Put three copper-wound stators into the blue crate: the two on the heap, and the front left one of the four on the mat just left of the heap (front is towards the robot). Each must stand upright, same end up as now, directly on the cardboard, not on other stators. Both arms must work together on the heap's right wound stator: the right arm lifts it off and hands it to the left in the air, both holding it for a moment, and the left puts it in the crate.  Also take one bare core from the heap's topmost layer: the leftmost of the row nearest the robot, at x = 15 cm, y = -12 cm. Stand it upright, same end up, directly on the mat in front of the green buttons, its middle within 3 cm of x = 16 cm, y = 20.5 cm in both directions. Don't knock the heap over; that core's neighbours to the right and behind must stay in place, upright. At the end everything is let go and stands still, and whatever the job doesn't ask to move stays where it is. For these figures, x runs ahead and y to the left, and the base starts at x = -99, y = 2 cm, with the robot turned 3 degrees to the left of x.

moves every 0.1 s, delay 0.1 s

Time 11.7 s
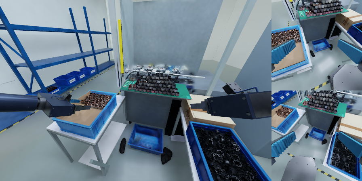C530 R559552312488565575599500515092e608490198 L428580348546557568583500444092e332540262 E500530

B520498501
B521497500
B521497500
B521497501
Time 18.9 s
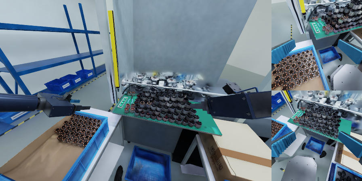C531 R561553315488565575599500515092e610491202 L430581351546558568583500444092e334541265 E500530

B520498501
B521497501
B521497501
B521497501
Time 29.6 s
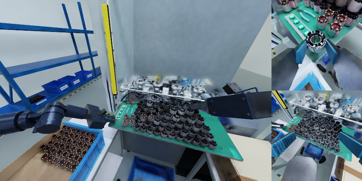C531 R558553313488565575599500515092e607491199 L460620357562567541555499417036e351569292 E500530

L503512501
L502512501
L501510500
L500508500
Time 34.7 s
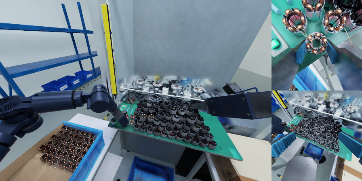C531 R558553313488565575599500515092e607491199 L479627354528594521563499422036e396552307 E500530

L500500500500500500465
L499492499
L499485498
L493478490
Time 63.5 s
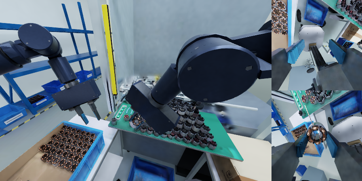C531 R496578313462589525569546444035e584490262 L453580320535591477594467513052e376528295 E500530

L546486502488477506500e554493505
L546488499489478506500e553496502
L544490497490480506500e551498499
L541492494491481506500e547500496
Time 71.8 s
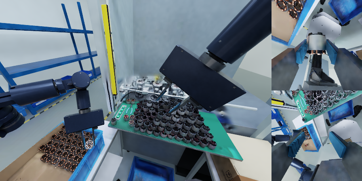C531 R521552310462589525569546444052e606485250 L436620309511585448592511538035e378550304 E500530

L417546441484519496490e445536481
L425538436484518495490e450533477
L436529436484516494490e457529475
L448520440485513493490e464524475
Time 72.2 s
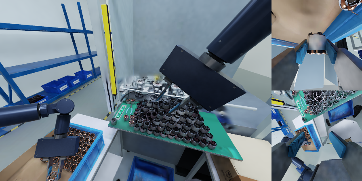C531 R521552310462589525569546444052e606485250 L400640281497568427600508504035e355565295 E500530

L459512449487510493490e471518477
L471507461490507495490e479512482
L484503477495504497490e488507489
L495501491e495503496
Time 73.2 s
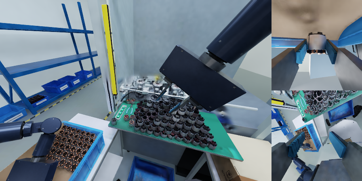C531 R521552310462589525569546444052e606485250 L387644263493558419600499491035e345572287 E500530

L500514500
L500514500
L500514500
L500514500
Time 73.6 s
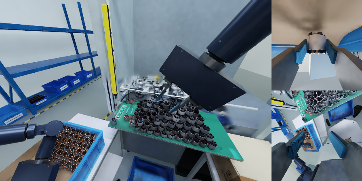C531 R521552310462589525569546444052e606485250 L387650264493558419600499491035e346575287 E500530

L500510500
L500507500
L500504500
L500503499
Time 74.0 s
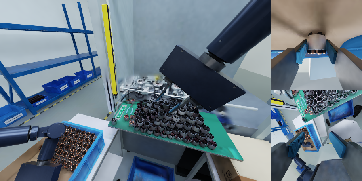C531 R521552310462589525569546444052e606485250 L387653264493558419600499491035e346577288 E500530

L500502500499500500518
L500501500499500500518
L500500500500500500514
hold
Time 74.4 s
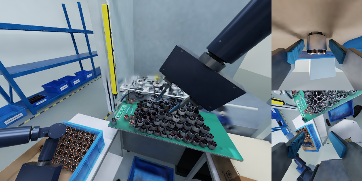C531 R521552310462589525569546444052e606485250 L387653264493557418600499491053e347577288 E500530

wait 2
L500493503
L500486506
L501475509
L502467512
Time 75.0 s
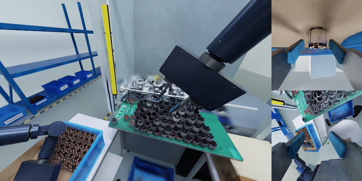C531 R521552310462589525569546444052e606485250 L387647266493557418600500491053e347574288 E500530

L501459511
L501454508
L500457507
L500461506
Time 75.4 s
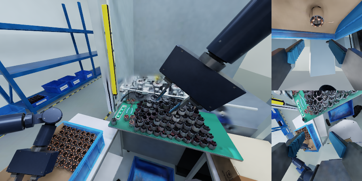C531 R521552310462589525569546444052e606485250 L387629269493557418600500491053e346566289 E500530

L501471505
L501479504
L500490501
L500498500
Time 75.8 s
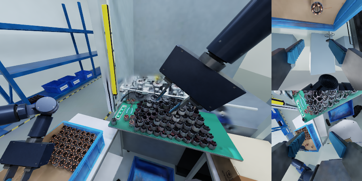C531 R521552310462589525569546444052e606485250 L387620271493557418600500491053e346561288 E500530

hold
hold
hold
hold
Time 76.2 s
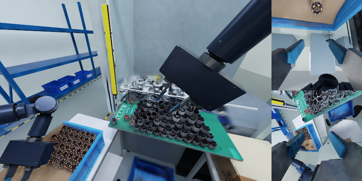C531 R521552310462589525569546444052e606485250 L387620271493557418600500491053e346560288 E500530

hold
hold
hold
hold
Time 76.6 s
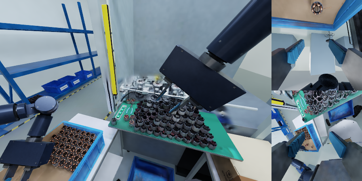C531 R521552310462589525569546444052e606485250 L387620271493557418600500491053e346560288 E500530

hold
hold
hold
hold
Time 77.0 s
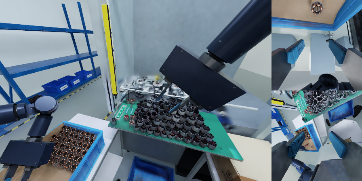C531 R521552310462589525569546444052e606485250 L387620271493557418600500491053e346560288 E500530

done
